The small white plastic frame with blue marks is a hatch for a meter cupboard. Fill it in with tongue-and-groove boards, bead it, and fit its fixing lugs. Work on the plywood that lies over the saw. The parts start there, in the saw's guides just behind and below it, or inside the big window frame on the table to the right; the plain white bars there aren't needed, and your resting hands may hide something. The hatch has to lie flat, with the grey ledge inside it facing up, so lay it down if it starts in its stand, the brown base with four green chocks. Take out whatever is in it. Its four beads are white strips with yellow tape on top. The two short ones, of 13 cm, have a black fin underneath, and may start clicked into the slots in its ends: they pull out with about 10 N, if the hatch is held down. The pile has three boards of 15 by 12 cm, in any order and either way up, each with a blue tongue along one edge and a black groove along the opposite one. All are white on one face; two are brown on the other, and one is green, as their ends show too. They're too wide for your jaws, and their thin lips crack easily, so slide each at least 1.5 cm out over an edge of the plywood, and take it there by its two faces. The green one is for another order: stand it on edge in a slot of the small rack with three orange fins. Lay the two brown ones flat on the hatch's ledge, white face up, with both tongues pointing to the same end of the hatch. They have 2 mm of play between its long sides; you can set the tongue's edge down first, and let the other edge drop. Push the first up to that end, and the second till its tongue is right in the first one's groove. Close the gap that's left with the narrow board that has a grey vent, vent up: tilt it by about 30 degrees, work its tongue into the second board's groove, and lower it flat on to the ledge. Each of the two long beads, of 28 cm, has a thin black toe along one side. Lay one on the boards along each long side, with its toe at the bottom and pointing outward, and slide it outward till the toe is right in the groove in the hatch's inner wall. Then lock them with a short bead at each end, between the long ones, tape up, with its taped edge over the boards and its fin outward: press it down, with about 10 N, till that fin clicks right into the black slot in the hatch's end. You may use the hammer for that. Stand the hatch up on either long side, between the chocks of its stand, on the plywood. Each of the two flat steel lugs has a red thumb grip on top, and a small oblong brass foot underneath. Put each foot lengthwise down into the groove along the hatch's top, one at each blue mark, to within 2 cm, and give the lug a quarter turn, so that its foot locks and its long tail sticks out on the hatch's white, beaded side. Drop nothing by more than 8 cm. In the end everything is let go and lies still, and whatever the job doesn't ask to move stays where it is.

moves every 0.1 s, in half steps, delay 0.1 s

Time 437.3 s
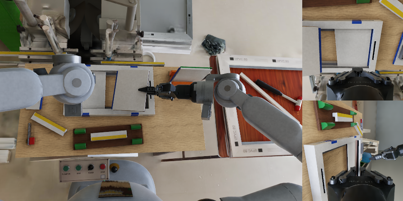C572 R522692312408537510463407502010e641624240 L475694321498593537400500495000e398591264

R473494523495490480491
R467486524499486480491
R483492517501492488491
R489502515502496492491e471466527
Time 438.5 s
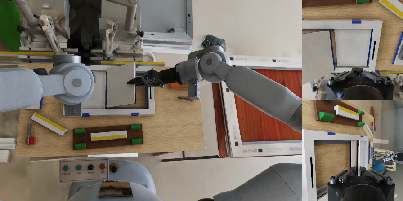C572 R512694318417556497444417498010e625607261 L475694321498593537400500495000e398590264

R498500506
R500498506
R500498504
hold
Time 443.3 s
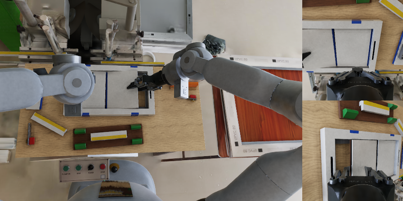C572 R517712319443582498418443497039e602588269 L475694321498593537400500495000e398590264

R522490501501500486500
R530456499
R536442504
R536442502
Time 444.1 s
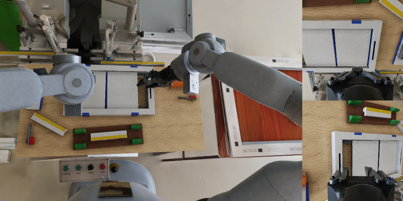C572 R526703319450587498413450497040e603581262 L475694321498593537400500495000e398590264

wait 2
R512474491506504500500 L528508499498500498500
R525448487512508501500 L556516497494500496500
R531436484516510501500 L568518499492502496500
R531438482516510501500 L566516503492500496500
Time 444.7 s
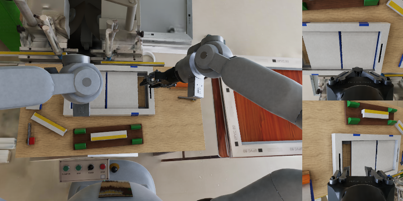C572 R528697318450586503414450497040e606579255 L480696320499594535400501496000e402589268

R531438480516510503500e554496405 L568514503492500496500e544520550
R531440482514510503500e554506407 L568514503492500496500e542526548
R529438481514510503500 L570516501492500494500
R529436483516512501500 L570516503492500494500
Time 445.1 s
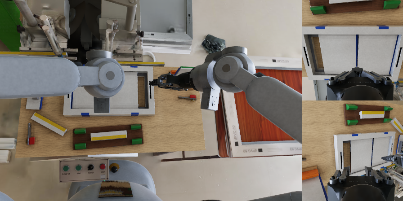C572 R535683314449584518414449498040e616577234 L495700320502596528400503496000e414593278

R529438483516512501500 L568516503492500496500
R531438482516510503500e540528406 L568514503492500496500
R531438484516510503500e542540408 L568514503492500494500e546532536
R525442485514508503500 L562514503492500494500e538536534
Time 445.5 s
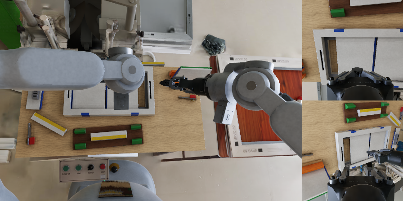C572 R542671311450581531415448499040e623579216 L509703319504598522400505496000e424595285

R516464489510504502500 L540510502
R514470491508506502500 L534506502496500498500
R516472491508506500500 L534506500
R516470493508504500500 L532508500496500498500
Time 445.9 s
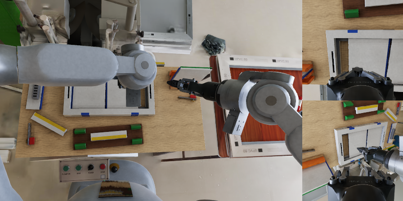C572 R545664309451578538415447499040e626584205 L517705319506598518400507496000e429599289

R514476493506504502500e517528473 L526506501e515520513
R510482496504504502500e519530479 L520504501e511522514
R506486496 L520504499498500498500
R506488498504502500500 L516502499
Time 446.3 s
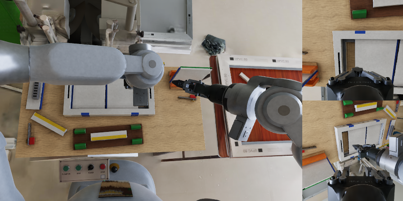C572 R547658308452576543415447499040e628588198 L522707319507598516400508496000e433603291

R506490500 L512502499
R506492498502502500500e514522491 L514502499498500500500
R506492498502502502500e518528493 L514504499
R502488498 L512502501498500498500
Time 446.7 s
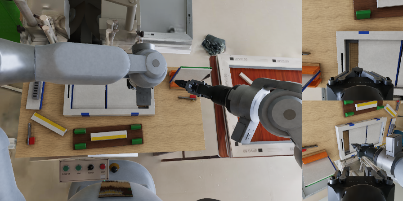C572 R549656307452575545415447499040e630590196 L524707319507599515400508496000e435604292

R504492498502502500500 L508502500
R502496500 L506500500
Re508510502
Re508512504
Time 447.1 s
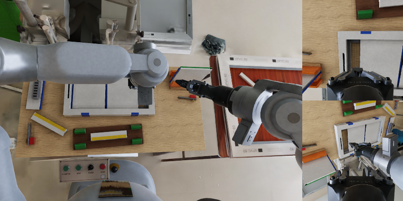C572 R549655307452575546415447499040e631592195 L525708319508599514400509496000e436604293

hold
hold
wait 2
L500526500
L500550500
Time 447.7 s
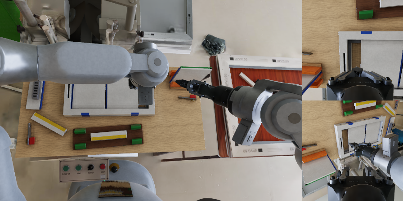C572 R549655307452575546415447499040e632594196 L526708319509599514401509496000e436605293

L494550498
L496534496e497534512
L492516498e488528509
L486506497
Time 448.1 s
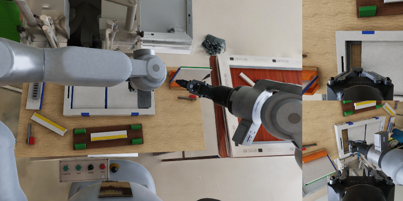C572 R549655307452575546415447499040e632594196 L526715320508599515400509496000e437609295

L484498501
L484498499
L482498499
L480498501
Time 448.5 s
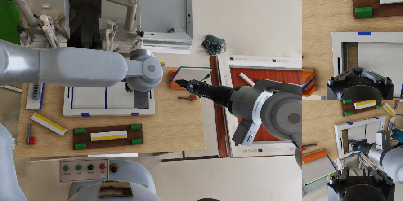C572 R549655307452575546415447499040e632594196 L524716319508599514401509496000e434611295

L486500501
L492500502e492508500
L506460502e500494498
L520422501
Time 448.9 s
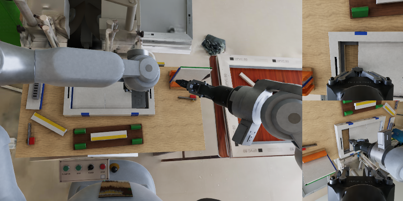C572 R549655307452575546415447499040e632594196 L522715318508599514400509496000e433611295

L520436509
L508478508
L496502500
L496502500
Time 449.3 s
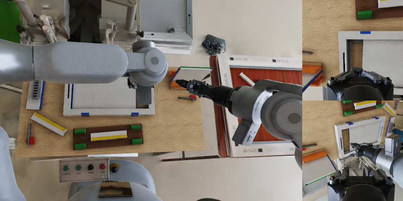C572 R549655307452575546415447499040e632594196 L525706319509599514401509496000e433608294

L496502500
L496502500
L496502500
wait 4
L472498497504516504540
L444496495506532508540
L430494491506536508540
L431494487506536508540
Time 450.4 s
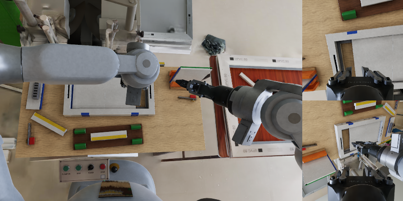C572 R549655307452575546415447499040e632594196 L517706319507598516401505511033e427607292

L429494483506534508540
L431494483504534508540
L453496486502522506527
L453494488502522506513
